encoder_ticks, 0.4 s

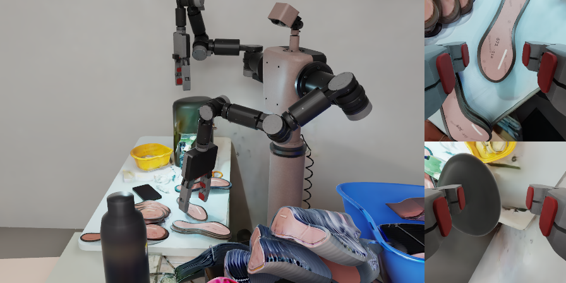R joints 1 66 -123 79 76 -147 -134, 344 -487 391, 0 0 -100, 0 -100 0, 106. L joints -141 -104 144 -55 -38 84 10, 484 119 53, 7 -23 -97, -90 -43 3, 94. Camera 945 1617 889, -32 -88 -34, -94 34 0
2065,2798,653,2947,2909,378,529,106,444,863,3691,1424,1616,3002,2162,94

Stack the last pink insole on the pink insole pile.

2065,2798,653,2947,2909,378,529,106,464,848,3697,1481,1631,2944,2187,94
